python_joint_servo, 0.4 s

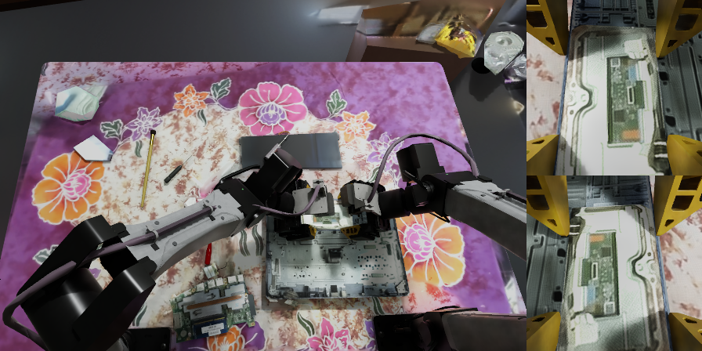R joints 3 94 43 -35 -45 -81, 250 -177 38, 2 72 -70, 100 -5 -3, 68. L joints -48 116 70 -10 31 33, 252 -98 37, -6 -70 -71, -100 4 5, 67. Camera 112 15 672, 35 -2 -94, -5 -100 0
right.servo_j([0.057, 1.637, 0.755, -0.607, -0.791, -1.413])
right.gripper.move(0.068)
left.servo_j([-0.840, 2.029, 1.226, -0.170, 0.545, 0.577])
left.gripper.move(0.067)

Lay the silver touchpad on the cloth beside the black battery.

right.servo_j([0.055, 1.553, 0.926, -0.848, -0.776, -1.420])
right.gripper.move(0.052)
left.servo_j([-0.824, 1.961, 1.378, -0.391, 0.541, 0.616])
left.gripper.move(0.052)
